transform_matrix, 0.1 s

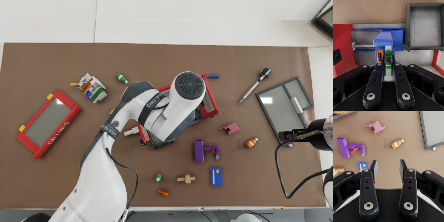R 456 -361 340, -1 0 -100, 6 -100 0, 40. L 557 -45 151, -3 -1 -100, -33 94 0, 12. Camera 451 20 890, 14 -2 -99, 0 -100 2
right matrix: 0.998 0.065 -0.007 0.456 0.065 -0.998 -0.005 -0.361 -0.007 0.004 -1.000 0.340; gripper: 0.040
left matrix: -0.943 -0.331 -0.030 0.557 -0.331 0.944 -0.009 -0.045 0.031 0.001 -1.000 0.151; gripper: 0.012

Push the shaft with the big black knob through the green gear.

right matrix: 0.998 0.065 -0.008 0.456 0.065 -0.998 -0.004 -0.361 -0.008 0.003 -1.000 0.340
left matrix: -0.941 -0.336 -0.032 0.557 -0.336 0.942 -0.010 -0.046 0.034 0.002 -0.999 0.143; gripper: 0.000
